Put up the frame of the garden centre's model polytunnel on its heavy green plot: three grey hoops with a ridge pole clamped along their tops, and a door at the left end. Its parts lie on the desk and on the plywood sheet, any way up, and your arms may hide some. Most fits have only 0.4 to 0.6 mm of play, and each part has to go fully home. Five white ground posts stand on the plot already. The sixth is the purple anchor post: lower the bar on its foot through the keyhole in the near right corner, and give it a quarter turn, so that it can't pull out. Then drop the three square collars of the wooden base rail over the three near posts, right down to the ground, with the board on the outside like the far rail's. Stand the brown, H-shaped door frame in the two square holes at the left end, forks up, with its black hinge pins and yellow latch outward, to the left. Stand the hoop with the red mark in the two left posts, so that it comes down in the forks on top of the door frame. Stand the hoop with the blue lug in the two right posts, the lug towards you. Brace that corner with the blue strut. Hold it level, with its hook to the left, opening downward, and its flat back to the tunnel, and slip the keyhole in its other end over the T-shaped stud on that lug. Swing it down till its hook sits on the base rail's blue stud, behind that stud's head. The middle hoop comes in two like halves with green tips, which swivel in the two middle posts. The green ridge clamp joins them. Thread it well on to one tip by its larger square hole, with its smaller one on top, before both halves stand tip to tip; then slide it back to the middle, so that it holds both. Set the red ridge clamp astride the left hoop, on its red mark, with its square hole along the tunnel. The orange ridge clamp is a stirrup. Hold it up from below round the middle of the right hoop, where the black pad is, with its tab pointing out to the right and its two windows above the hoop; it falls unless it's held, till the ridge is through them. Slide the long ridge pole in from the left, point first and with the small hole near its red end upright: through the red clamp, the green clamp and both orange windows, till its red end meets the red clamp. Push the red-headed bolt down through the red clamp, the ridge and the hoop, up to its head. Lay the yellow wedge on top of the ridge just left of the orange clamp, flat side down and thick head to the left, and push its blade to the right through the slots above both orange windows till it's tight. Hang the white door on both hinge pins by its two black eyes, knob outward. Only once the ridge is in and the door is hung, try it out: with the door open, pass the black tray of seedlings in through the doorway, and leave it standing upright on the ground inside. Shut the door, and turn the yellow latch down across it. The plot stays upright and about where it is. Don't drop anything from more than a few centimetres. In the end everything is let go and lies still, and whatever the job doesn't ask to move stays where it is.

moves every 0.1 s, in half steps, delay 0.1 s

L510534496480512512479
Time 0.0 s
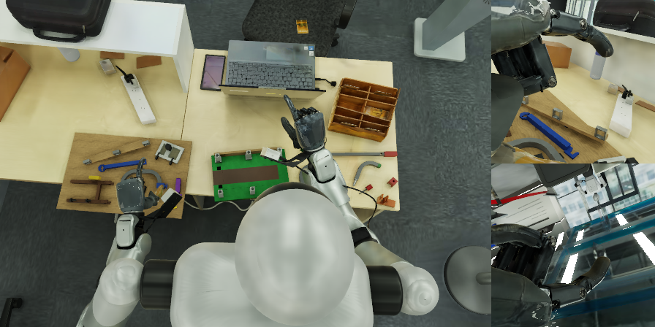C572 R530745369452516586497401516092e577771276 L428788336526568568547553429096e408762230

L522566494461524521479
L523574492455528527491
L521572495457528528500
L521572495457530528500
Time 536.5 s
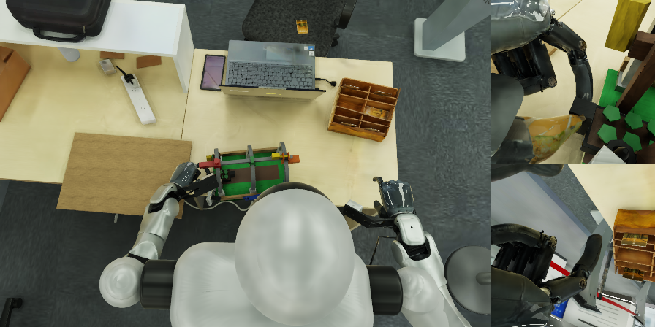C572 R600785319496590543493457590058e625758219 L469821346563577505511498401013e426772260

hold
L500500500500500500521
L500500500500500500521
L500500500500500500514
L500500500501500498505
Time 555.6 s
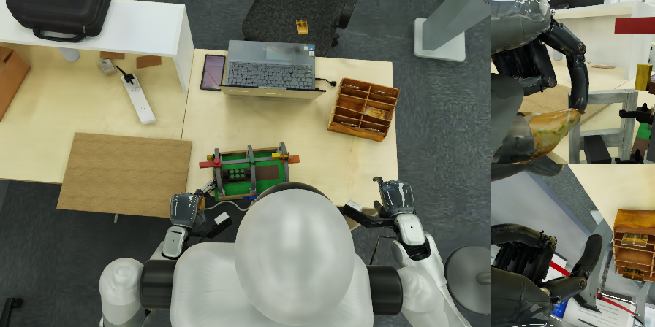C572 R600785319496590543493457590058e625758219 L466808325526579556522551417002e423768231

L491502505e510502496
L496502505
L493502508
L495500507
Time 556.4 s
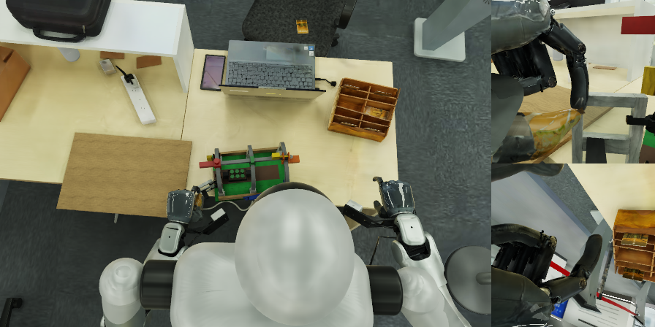C572 R600785319496590543493457590058e625758219 L463808328526579556521551417002e424768232

L498500506
L495502507
L494500510
L494500509
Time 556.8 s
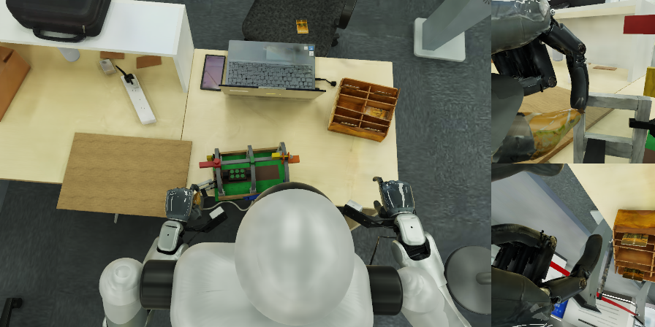C572 R600785319496590543493457590058e625758219 L462808329526579556521551417002e425769232

L494500509
L494502510
L493502512e511504504
L494500509e513502501
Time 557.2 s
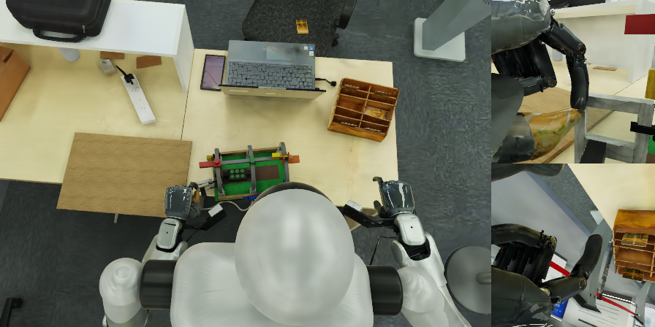C572 R600785319496590543493457590058e625758219 L461808331526579556521551417002e425769233

L500500506
L499500508
L499500508
L498500510
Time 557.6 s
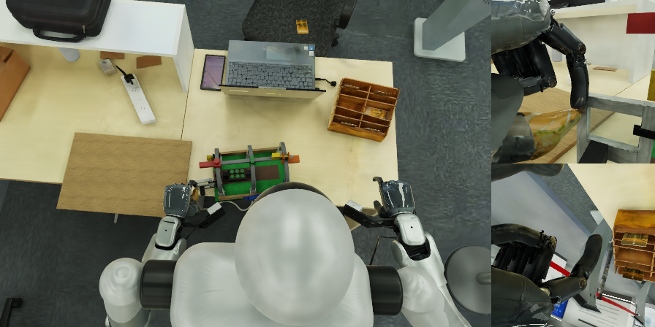C572 R600785319496590543493457590058e625758219 L460808332526579556521551417002e426770234

L496500509
L497500507
hold
hold
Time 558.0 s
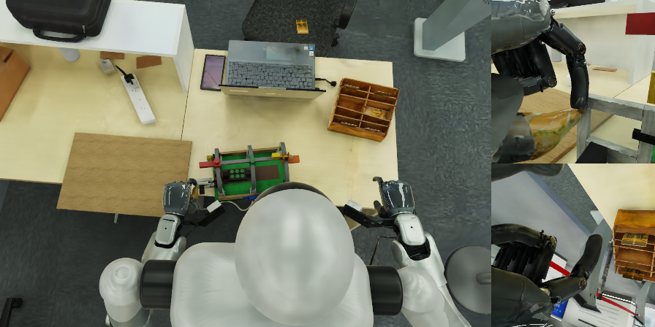C572 R600785319496590543493457590058e625758219 L460808334526579556521551417002e426770235

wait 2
L500498489
L499496476
L498462478
L498430488
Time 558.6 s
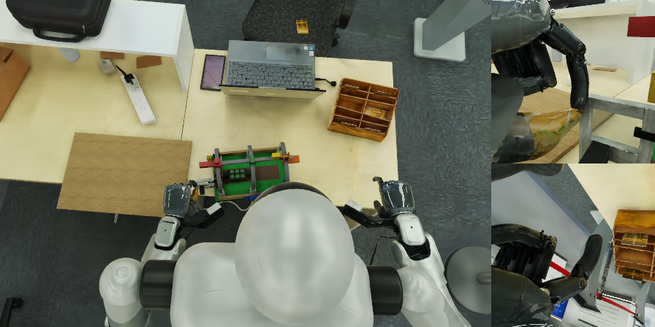C572 R600785319496590543493457590058e625758219 L460806332526579555521551417002e425769233

L498408495
L498404495
L497442497
L499482497
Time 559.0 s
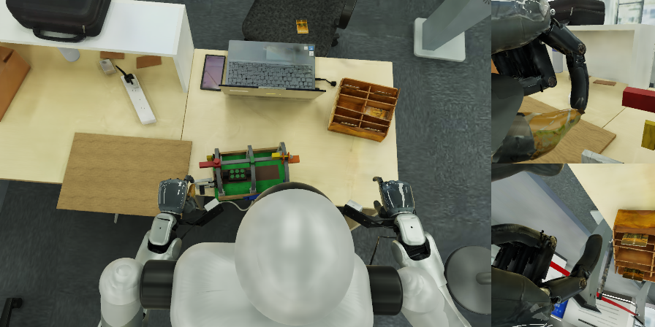C572 R600785319496590543493457590058e625758219 L460789331526579555521551417002e422767228

hold
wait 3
L500500500499498497500e501500498
L500498500498498495500e503500499
L500496500497496490500e503500499
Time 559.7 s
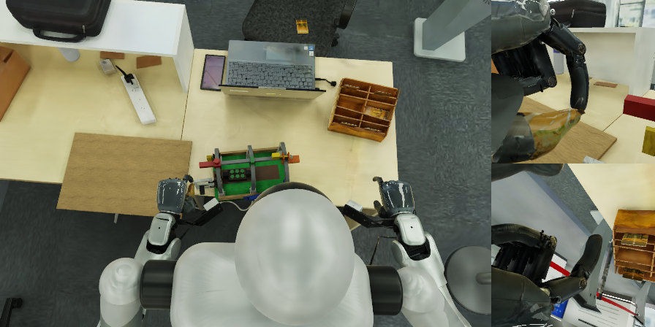C572 R600785319496590543493457590058e625758219 L460788331526579555522551417002e421766228

L499494502496494483500e503500499
L499494502495494479500e505500498
L499492502495492474500e507500498
L497492503495490470500e507500498
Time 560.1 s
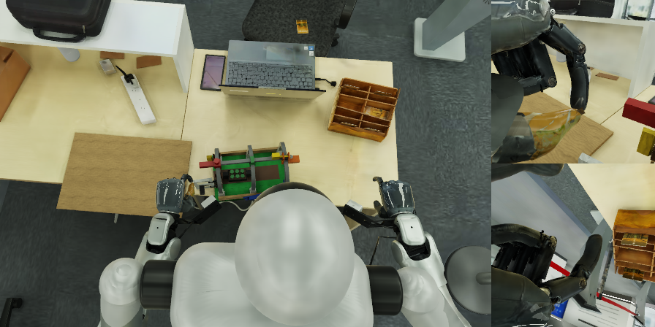C572 R600785319496590543493457590058e625758219 L460787331534577554531545416002e422766227

L496492505492488467500e507502498
L494494504491488464500e507502498
L492492503490486460500e508502497
L491494505489484457500e510500497
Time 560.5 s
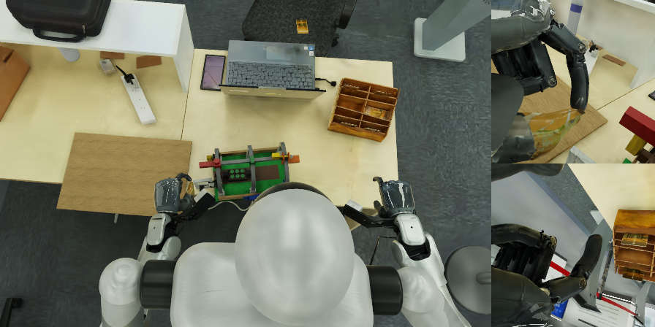C572 R600785319496590543493457590058e625758219 L459786331549570552547529417002e423766227

L490496504488484454500e510502497
L488498504486484454500e510502497
L488502504485482451500e510500496
L488502504484482448500e512502496
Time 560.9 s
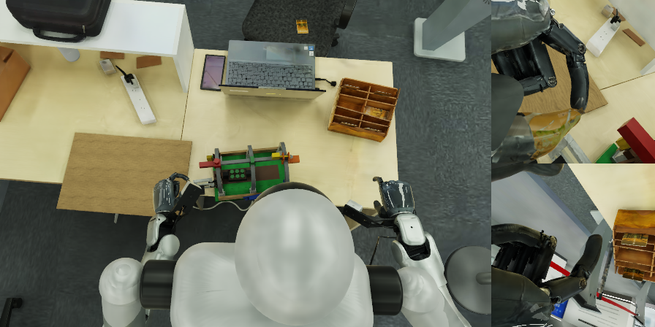C572 R600785319496590543493457590058e625758219 L457785332564556553562503422002e425767227

L488506502482482448500e512500496
L487510499482480448500e510500496
L490512498482480448500e510500497
L492516499480482447500e512500498
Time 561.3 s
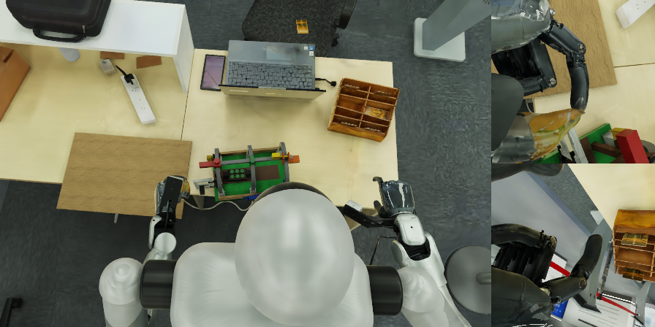C572 R600785319496590543493457590058e625758219 L454787332574536556567468432002e427767226

L494518498478482446500e512502498
L498518495478482448500e512500496
L500520494478484448500e512500496
L503520493478484448500e512500496
